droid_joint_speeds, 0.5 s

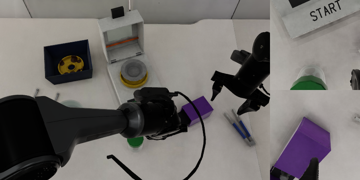R joints 2 104 -62 11 54 25, 309 -239 96, -9 16 -98, -47 -88 -10, 71. L joints -62 119 -75 18 44 -73, 236 -41 71, 23 -1 -97, -1 -100 1, 0. Camera 3 7 713, 49 1 -87, 1 -100 0

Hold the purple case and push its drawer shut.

[0.04, 0.14, -0.22, 0.18, 0.16, 0.62, 0.19, 0.00, 0.00, 0.00, 0.00, 0.00, 0.00, 1.00]
